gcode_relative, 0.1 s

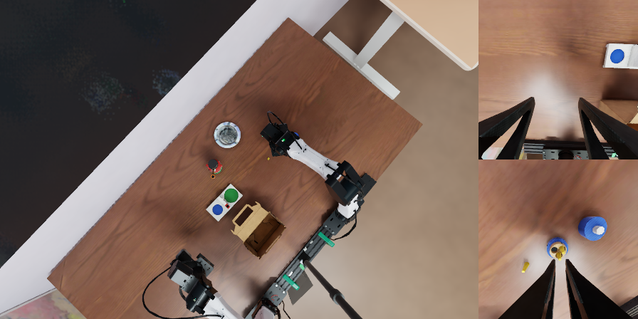R 377 -293 62, 2 -18 -98, -63 -77 13, 16. L 328 284 183, 25 1 -97, -1 -100 -1, 61. Camera 358 -5 1345, 10 -9 -99, -75 -66 -1

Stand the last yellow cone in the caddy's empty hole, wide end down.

T1 G91 G1 X1.0 Y6.8 Z1.1 A0.1 B-1.2 C4.0 S20.3
T2 G91 G1 X0.0 Y0.0 Z0.0 A0.0 B0.0 C0.0 S60.7
